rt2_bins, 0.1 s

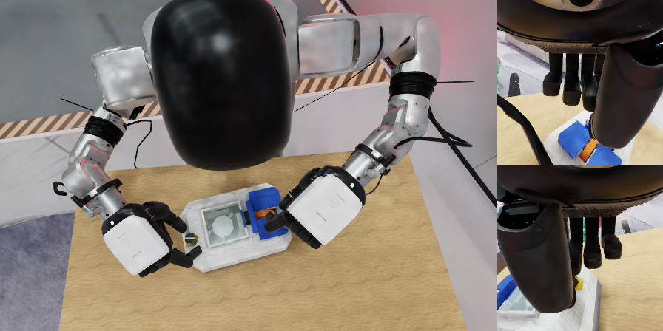R 170 -113 264, -19 54 -82, 92 39 4, 40, tips 4 85 207, -10 176 199, -14 78 131, -32 80 122, -51 87 115. L 154 70 329, -47 -53 -71, -62 77 -16, 19, tips -58 -103 196, -70 -164 185, -50 -79 119, -66 -79 108, -83 -84 96. Camera 295 -6 895, -39 5 -92, 13 99 0

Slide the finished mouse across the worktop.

0 128 128 128 128 128 128 162 128 128 128 128 128 128 128 128 128 128 128 128 128 128 128 128 132 127 124 131 142 186 128 128 128 128 128 128 128 128 128 128 128 128 128 128 128
